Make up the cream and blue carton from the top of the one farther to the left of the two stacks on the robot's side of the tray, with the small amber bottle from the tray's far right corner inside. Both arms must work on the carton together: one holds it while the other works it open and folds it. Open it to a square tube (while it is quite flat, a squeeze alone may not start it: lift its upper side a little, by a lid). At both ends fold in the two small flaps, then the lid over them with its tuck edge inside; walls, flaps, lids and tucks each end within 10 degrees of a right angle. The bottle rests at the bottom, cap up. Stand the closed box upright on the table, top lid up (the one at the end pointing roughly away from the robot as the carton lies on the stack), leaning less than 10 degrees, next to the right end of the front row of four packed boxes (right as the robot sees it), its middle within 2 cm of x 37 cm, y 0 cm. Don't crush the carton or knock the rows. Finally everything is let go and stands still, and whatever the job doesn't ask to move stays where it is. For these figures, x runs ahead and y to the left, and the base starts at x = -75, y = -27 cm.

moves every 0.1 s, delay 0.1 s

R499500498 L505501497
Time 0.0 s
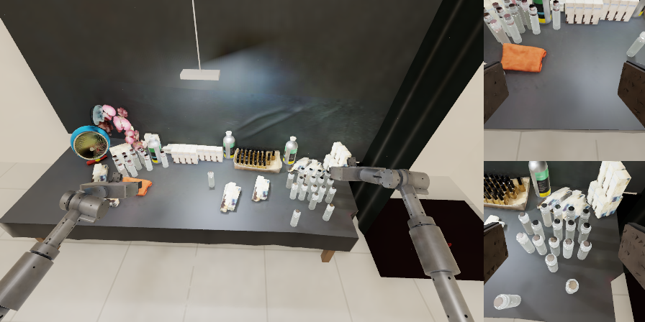C541 R602659420501564577600500499078e607626271 L394668407503564577600498498078e385627258 E500543

R494500495 L508500495499501501500
R492498488498498500500 L520502489496502501500
R489498483497497500500 L529504484494502502500
R487497478497497500500 L542506477493502502500
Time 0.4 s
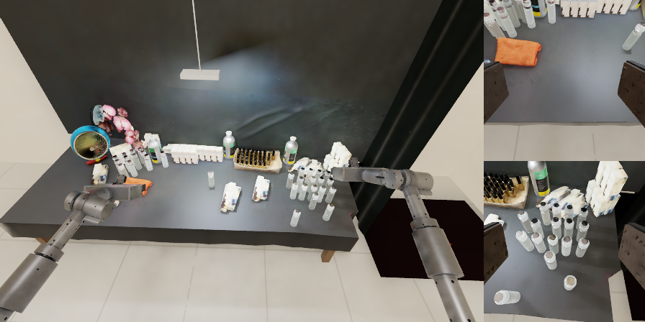C541 R602657416500565576600499500078e607626268 L402669403504568573600498496078e389628256 E500543

R486496473496497500500 L550507473492503502500
R486496471496496500500 L554508471491504502500
R486495471496496500500 L553508471490503503500
R486496471496496500500 L554507471490503502500e514500502
